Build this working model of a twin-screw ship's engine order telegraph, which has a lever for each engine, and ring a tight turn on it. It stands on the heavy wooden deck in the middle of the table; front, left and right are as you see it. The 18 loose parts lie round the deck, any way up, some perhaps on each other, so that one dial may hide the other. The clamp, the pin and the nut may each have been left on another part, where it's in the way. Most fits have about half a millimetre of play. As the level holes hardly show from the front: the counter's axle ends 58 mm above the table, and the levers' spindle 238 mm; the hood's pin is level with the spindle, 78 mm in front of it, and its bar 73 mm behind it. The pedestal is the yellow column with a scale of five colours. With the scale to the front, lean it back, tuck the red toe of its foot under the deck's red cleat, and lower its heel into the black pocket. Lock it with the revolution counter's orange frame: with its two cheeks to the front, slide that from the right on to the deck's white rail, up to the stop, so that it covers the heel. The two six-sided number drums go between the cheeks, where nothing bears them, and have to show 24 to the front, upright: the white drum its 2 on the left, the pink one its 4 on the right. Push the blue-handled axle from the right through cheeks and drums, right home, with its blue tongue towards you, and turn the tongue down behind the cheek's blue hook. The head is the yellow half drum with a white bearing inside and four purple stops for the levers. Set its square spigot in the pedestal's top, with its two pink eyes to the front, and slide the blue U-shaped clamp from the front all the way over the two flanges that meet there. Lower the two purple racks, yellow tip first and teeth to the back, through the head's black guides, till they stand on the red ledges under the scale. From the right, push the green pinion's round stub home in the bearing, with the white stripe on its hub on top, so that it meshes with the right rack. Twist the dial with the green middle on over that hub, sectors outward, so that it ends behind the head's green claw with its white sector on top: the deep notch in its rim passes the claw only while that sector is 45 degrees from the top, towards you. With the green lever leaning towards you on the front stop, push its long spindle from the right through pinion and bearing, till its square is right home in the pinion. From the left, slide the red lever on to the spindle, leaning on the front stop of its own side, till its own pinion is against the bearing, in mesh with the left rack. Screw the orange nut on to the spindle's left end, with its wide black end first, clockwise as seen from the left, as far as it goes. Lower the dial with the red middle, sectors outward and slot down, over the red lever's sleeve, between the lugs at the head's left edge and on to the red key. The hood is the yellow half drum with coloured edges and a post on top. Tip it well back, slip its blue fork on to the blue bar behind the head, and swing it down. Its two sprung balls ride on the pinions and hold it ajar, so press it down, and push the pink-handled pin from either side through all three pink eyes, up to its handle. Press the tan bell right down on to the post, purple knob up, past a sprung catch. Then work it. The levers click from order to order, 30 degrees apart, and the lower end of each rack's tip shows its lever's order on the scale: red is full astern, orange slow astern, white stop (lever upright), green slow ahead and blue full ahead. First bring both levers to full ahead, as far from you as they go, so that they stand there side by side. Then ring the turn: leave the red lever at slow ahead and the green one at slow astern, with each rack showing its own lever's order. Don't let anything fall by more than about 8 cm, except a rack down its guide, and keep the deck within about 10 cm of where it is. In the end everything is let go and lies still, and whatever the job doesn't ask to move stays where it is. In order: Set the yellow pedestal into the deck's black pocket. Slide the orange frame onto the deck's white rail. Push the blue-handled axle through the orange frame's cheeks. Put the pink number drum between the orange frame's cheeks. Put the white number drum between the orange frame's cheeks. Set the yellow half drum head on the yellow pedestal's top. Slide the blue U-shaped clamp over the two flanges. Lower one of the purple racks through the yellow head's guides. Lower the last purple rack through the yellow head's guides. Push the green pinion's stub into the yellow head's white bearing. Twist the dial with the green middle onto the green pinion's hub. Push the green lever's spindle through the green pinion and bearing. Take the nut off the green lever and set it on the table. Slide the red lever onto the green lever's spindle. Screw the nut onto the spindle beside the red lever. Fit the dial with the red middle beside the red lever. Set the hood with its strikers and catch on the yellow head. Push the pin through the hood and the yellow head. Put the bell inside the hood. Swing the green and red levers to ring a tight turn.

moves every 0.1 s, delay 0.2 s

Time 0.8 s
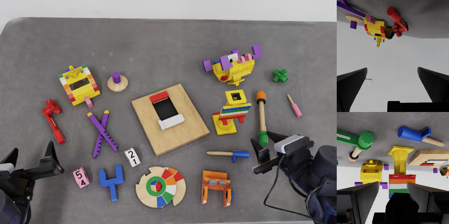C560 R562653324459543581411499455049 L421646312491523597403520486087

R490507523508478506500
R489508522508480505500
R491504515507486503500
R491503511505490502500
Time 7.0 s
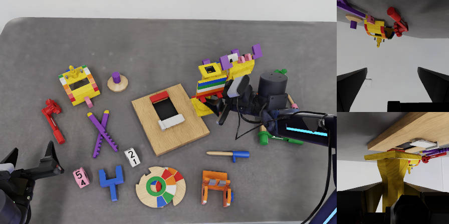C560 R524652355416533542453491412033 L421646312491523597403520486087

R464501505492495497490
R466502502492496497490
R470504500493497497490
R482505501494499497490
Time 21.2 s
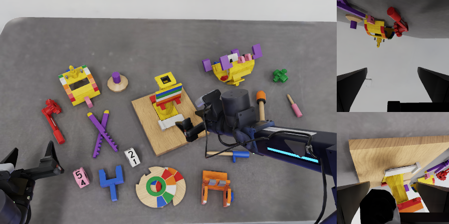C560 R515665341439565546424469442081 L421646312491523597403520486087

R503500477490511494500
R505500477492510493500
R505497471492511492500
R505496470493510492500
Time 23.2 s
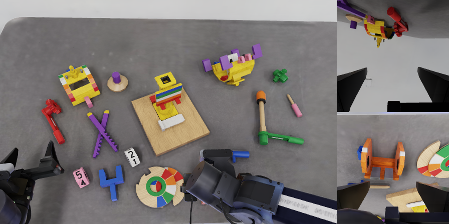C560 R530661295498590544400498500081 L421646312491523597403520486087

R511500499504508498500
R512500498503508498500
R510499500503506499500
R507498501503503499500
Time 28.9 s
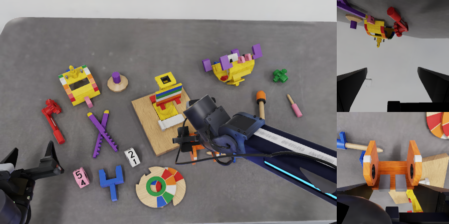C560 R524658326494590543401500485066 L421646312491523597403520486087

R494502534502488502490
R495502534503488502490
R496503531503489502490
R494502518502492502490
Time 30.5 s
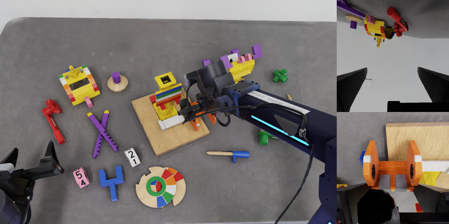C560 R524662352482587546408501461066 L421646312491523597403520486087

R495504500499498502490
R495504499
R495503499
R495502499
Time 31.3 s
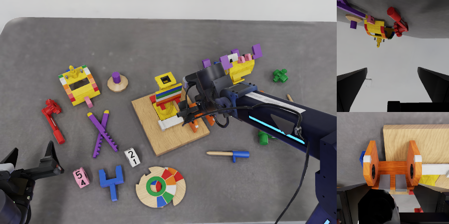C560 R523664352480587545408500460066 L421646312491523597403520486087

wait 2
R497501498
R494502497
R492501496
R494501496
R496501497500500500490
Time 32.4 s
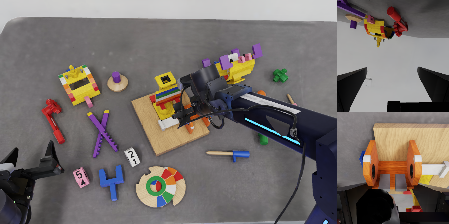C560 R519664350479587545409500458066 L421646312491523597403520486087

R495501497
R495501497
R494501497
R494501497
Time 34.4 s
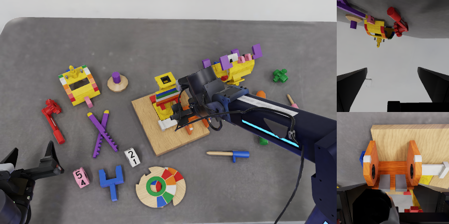C560 R519664350482587546408502461066 L421646312491523597403520486087

R488500494
R487500494
R487500494
R492500497
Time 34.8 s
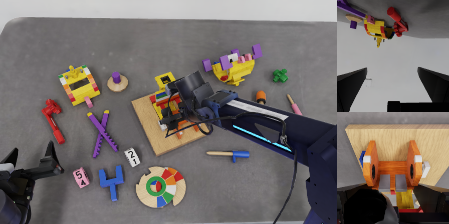C560 R510665346478586545409498459066 L421646312491523597403520486087

R494500497500499500490
R494500498
R493499497499499501490
R495499498
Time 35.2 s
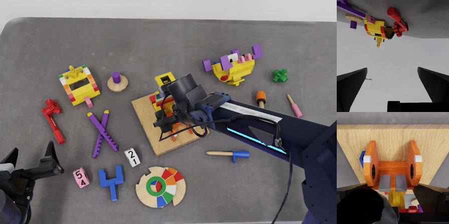C560 R507665344478586545409498459066 L421646312491523597403520486087

R495500498
R492499497
R491499496
R492499496
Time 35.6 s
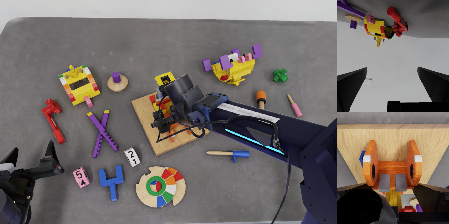C560 R506665344478586545409498459066 L421646312491523597403520486087

R492499497499497502490
R492499497499497502490
R492499497499497503490
R492499497499497503490
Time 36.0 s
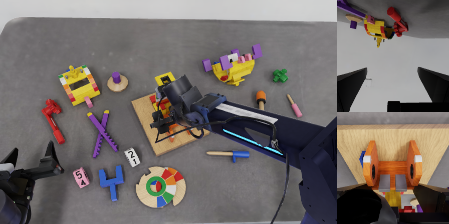C560 R506664344479587546408499460066 L421646312491523597403520486087

R492499497499497502490
R492499497499497502490
R493499497499497502490
R493499497499498503490
R493499497499498503490
R493499497499498503490
R493499497499498503490
R493499497499498503490
R493499497499498503490
R498500499499499501490 L511492501497506503460
R502501501500500500490 L522484503494513505460
R502501501500500500517 L529474505494517507460
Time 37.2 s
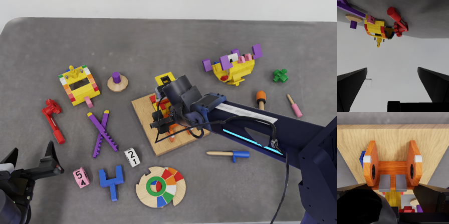C560 R506665344479587546409500459066 L421647312492524597403519487081

R502500501500500500517 L531468507496518507471
R502500501500500500514 L533471509496518507483
R508501503501502497500 L533472510496518507494
R509501503501502497500 L535473512496519507500
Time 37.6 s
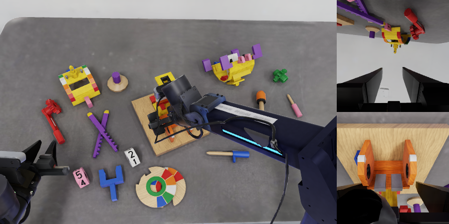C560 R504664343476586544409497458081 L432642314508535593401511505030

R509501503501502497500 L536474513497519507500
R508501503501502497500 L523481508499512504500
R510494499501502497500 L523483509499512504500
R512487495501502497500 L530482512498515505500
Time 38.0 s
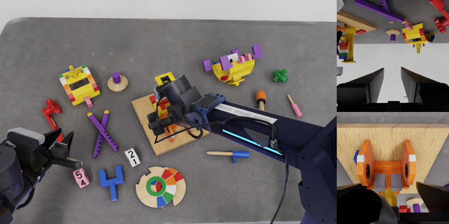C560 R504664343476586544409497458082 L444636318525543587404504526027

R511488495501502497500 L526482510500513503500
R512487494500502497500 L527484509500512503500
R513486492500502497500 L532484512499514504500
R512488493500503497500 L528484511500512503500
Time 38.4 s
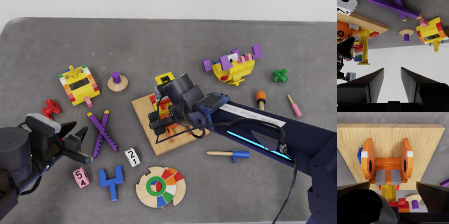C560 R504661342476586545410497457082 L452634320536549580409501541027

R511495498501503496500 L529487510500513503500
R512500501500503495500 L534488511499515503500
R512500503501503496500 L531489510500513502500
R523491505502506498500 L529491508500512502500
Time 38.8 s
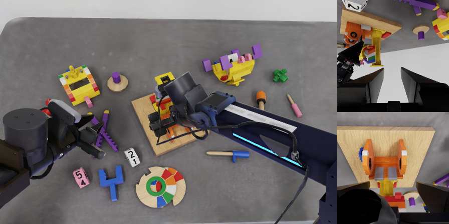C560 R505657339475586544410496456082 L463633324545554571416498555027

R535481507503509499500 L532491509500512502500
R541476508503510500500 L535492510500514502500
R543478506503511500500 L536495509500514502500
R543481502502510500500 L536496507500514502500
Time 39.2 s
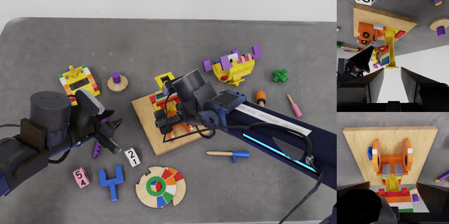C560 R510652340475585546408494460082 L474633326553558562426497567027

R543480501503510500500 L537496507500514502500
R543480499503510500500 L538498506500514502500
R543481497503510500500 L539502505500514501500
R543481496503510500500 L538503504500514501500
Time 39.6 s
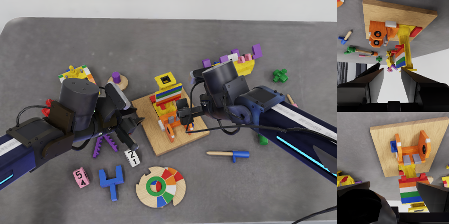C560 R523644341475582552405491469082 L487635328560563550438496579027

R543482493503511500500 L539504504500514501500
R543483491503511500500 L540504503500514501500
R543484490503511500500 L540507501500514501500
R543485488503511500500 L539509499500514500500
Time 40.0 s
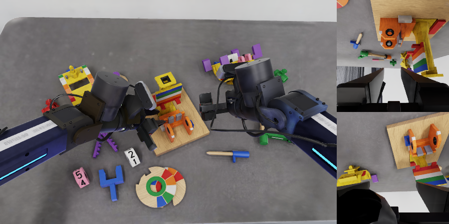C560 R533637339476579557404488476082 L498639329564566540451496587027

R542486485503511500500 L538511498500514500500
R542487484504511500500 L538511498500513500500
R541488482504512500500 L538512497500513500500
R540490480504512500500 L537513495500513499500
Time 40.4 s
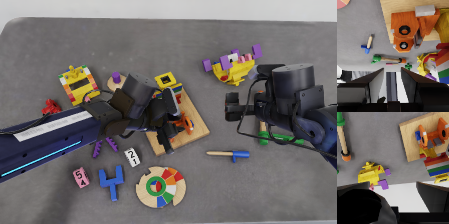C560 R548629334479574564402484487082 L513647328568569525468497595027

R540490478504512501500 L536515494499513499500
R539492476504513501500 L535516494499512499500
R537493474505513500500 L533518493500511499500
R534495474504512500500 L531517493500510500500
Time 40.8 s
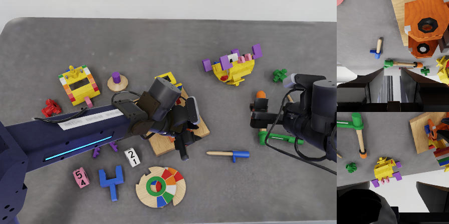C560 R560624327484568571402480497082 L525655325570571513482499598027

R525498482502509499500 L523509496500507499500
R520500484501508498500 L518507498500506499500
R519502484502509498500 L516508498500505499500
R519501484502509498500 L516510497500505499500
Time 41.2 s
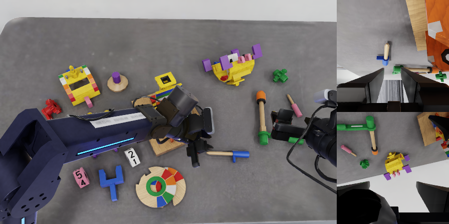C560 R568621320489563577403477505082 L533662322569572506492500600027

R518501486501509498500 L515507497500504498500
R517502488501508498500 L514503499500504498500
R516503490501507498500 L512502500500503498500
R514503491500507498500 L511502500500503498500
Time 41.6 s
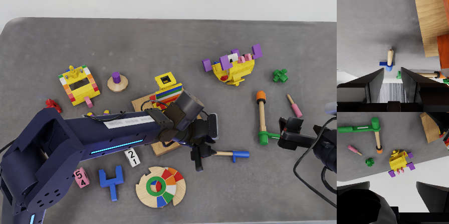C560 R571620315493560580403476509082 L536667320569573502496500600027

R512502491500506498500 L511502499500503498500
R513502491500506498500 L511501500500503498500
R514502491500506498500 L511501500500503498500
R511503493499505498500 L509500500500503498500
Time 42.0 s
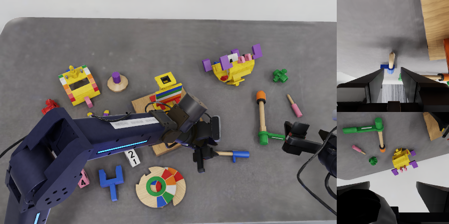C560 R573620313495558581404475512082 L538669319568573500498501600027

R509503495499505498500 L507498501
R508503496499504498500 L507496502
R509503497499504498500 L507496502
R509503497499504498500 L506497502
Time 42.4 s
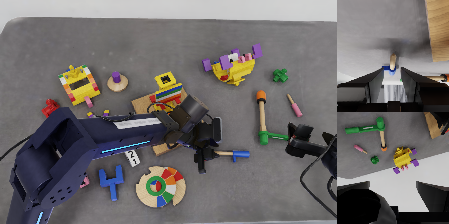C560 R574620312496558582404475513082 L539670319569573499500501600027

R508503497499504497500 L506497501
R506502497499503498500 L504498501
R505501498 L502498501
R503501499
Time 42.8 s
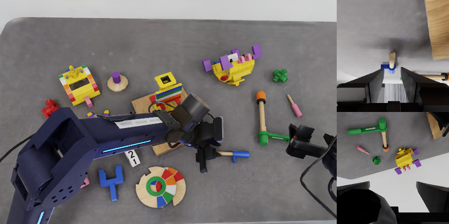C560 R575620311498558581404476515082 L540670319569572499501501600027

hold
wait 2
L507506500
L513511500
L514513499
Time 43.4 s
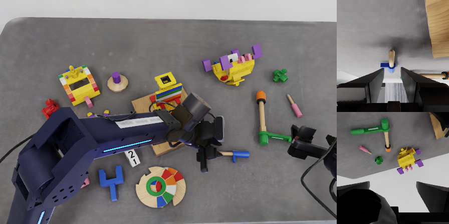C560 R576620311499558581404476516082 L541670320570572498501501600027

L514510500
L511507502
L509506503
L505504503
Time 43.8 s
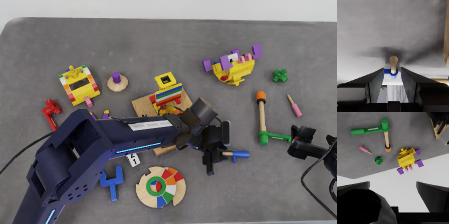C560 R576621311499558581404476516082 L546674318570572497503501600027

L502501503
L500500502501498500473
L500500502501498500473
L500501502501498501487
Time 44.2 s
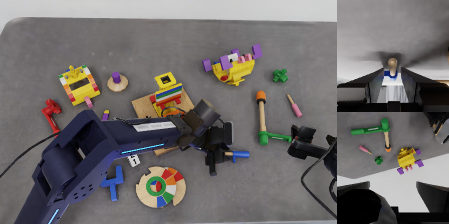C560 R576621311499558581404476516082 L547675319570571497503501600027

L500501502501499501492
L499501502501499501492
L499501501500499501492
L499494501
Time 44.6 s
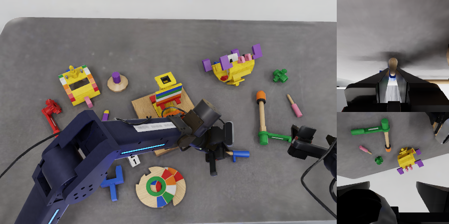C560 R576621311499558581404476516082 L547675319570571498502501600009

L499487501
L499475500
L501465499
L501474499
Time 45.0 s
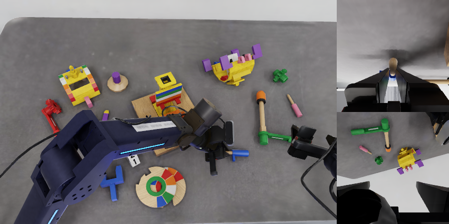C560 R576621311500558581404476516082 L547675319569573499501501600009

L501488499
L500499498
L501499498
L501498499
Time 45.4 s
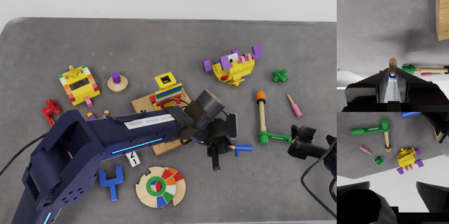C560 R576621311500558581404476516082 L547666320569572500501500600009

L501498499
L501498499
L501498498
L501499499
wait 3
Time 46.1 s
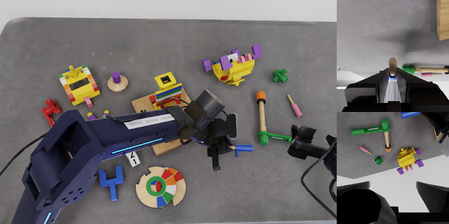C560 R576621311500558581404476516082 L547666319569572499501500600009

hold
R494503502497500504460 L489496490501499503492
R489507504493499508460 L478493480502498507492
R486509504491499510466 L472490477503497510492
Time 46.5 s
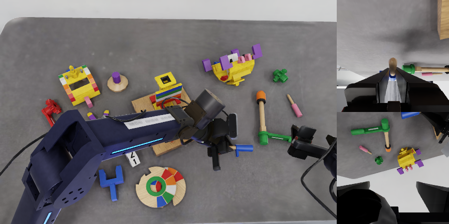C560 R576621311499559581404476516075 L546666319569572499501501600009

R485508504491499511485 L470491478504497510492
R484508503491499512494 L467496479504497511492
R484507503491500512500 L466497481504496511492
R484507502491500511500 L465497481504497510492
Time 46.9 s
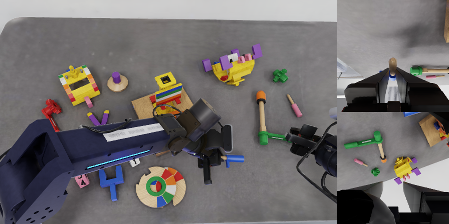C560 R572625313491567573407468519034 L537662309561579502500498600009

R484507502490500511500 L464497482504497510492
R484508501490500511500 L464499482505497510492
R489504500494500507500 L476500490504498507492
R490504500493501507500 L475500491503498507492
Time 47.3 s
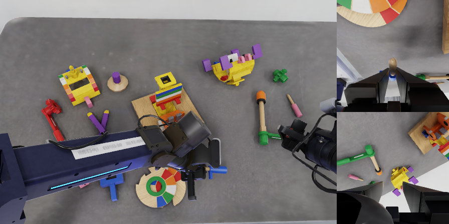C560 R567628314483573566411459522034 L526660302552585506499494600009

R488505501492501508500 L469501489504498507492
R484508501490501509500 L462500484505498509492
R489504500493500506500 L476500490504498506492
R490503499493501506500 L475501492504498506492
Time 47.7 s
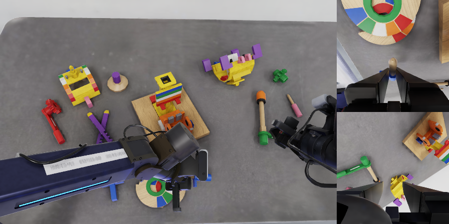C560 R562631314475578557416453528034 L514660296543589511498489599010

R488505499491501507500 L468503491505498507492
R485507499488502509500 L462502487505498509492
R489504499492501506500 L474501492504498507492
R486506498490502507500 L488501499502499504492
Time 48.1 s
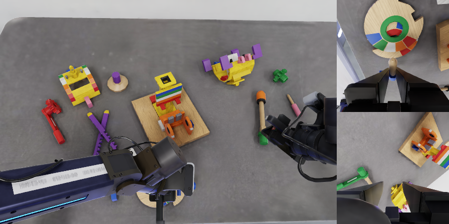C560 R558634314469582548421450535034 L504660291536592515498484599010

R482509498486502509500 L496501502
R478512496482503510500 L497500502
R478511495481504510500 L497500502
R478510494480505509500 L497500502
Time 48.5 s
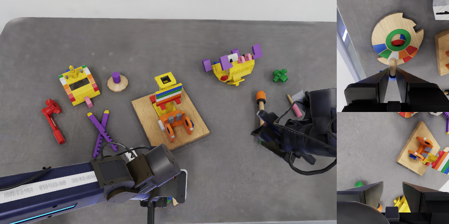C560 R552637314463585537426449544034 L500660289532593517499483598010

R478511494480505509500 L497500502
R479511493479505508500 L498500501
R479511492479506507500
R479510491479506505500
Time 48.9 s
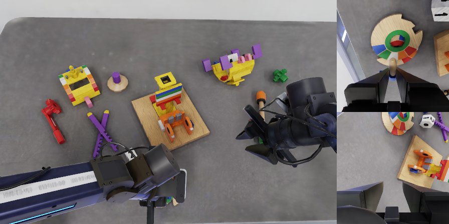C560 R544642312454587518434454559034 L500660290532593517498482598010

R479510491478506504500
R480510491478506504500
R481510489478507503500
R481509488478507502500
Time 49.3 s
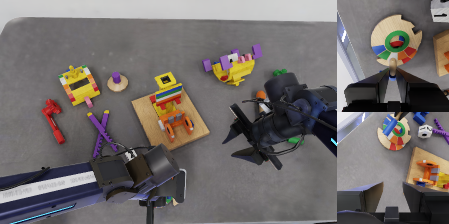C560 R537646310449586499441467574034 L500660290532593518498482598010

R481509488477507501500
R482510488477507500500
R483509487477507499500
R483509487477507498500
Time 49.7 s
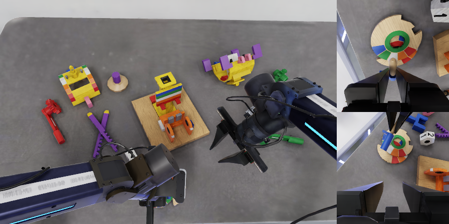C560 R530650307446582481448485584034 L500660290532593518498482598010

R483509487477507497500
R483509486476507496500
R484509485476507496500
R491505489484505497500
